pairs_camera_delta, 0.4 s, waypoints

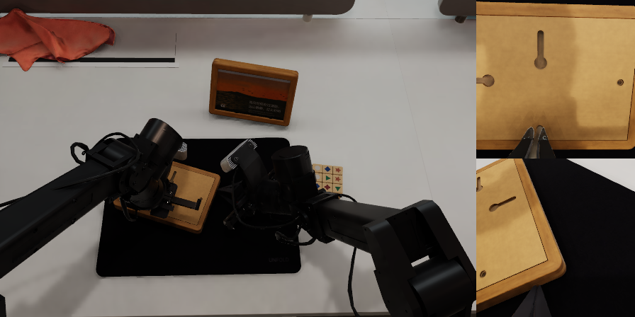R -28 65 934, -77 -3 64, 56 -52 64, 0. L -145 79 880, 4 27 96, 96 26 -11, 6. Camera 857, 3 -50 -87

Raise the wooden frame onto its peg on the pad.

R: position x=+17 y=-5 z=-23 rotation rx=-2.8 ry=-2.4 rz=-1.6 | L: position x=-1 y=+2 z=-2 rotation rx=+6.0 ry=+1.4 rz=-0.8 grip=-6
